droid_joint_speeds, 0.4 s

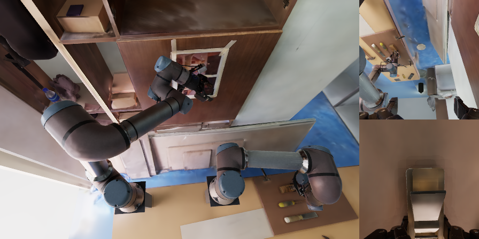R joints -9 -7 71 -147 -92 -193, 19 -926 46, -2 14 -99, -100 -8 0, 50. L joints 46 -77 101 -151 -133 42, 437 -223 796, -15 -81 -57, 98 -18 0, 87. Camera -101 -26 1489, 49 -2 -87, -7 -100 -2

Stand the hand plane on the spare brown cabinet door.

[0.00, 0.00, 0.01, -0.01, -0.01, 0.01, 0.17, 0.00, 0.00, 0.00, 0.00, 0.00, 0.00, 0.00]
